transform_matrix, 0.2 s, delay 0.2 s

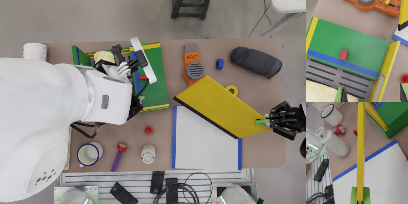R 418 -349 241, -4 89 -46, 81 -24 -53, 7. L 513 48 377, 16 -37 -91, -86 -51 6, 60. Camera 451 -5 845, 6 1 -100, -2 -100 -1
right matrix: 0.586 0.810 -0.040 0.418 0.395 -0.242 0.886 -0.349 0.708 -0.535 -0.461 0.241; gripper: 0.007
left matrix: 0.487 -0.858 0.162 0.513 -0.775 -0.511 -0.372 0.048 0.402 0.055 -0.914 0.377; gripper: 0.060

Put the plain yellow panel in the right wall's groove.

right matrix: 0.443 0.893 -0.076 0.442 0.530 -0.193 0.826 -0.310 0.723 -0.406 -0.559 0.266; gripper: 0.000
left matrix: 0.317 -0.940 0.127 0.503 -0.822 -0.339 -0.457 0.028 0.473 0.040 -0.880 0.398; gripper: 0.055
